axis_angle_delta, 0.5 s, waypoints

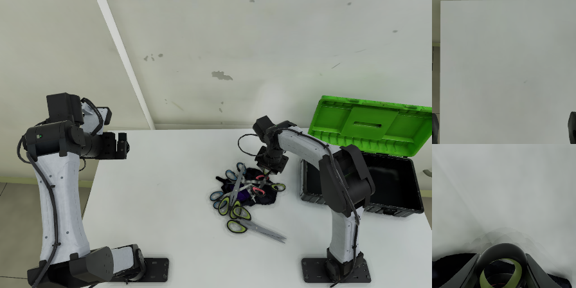R 338 -133 28, 0 1 -100, -50 -87 -1, 31. L 274 350 302, 46 -2 -89, -1 -100 2, 98. Camera -98 35 918, 53 3 -85, 1 -100 -3

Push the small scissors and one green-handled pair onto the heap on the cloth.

right position: -1.9 0.1 0.4; rotation: -0.60 0.71 0.37 0.9; gripper: 0.0
left position: 0.0 0.0 0.0
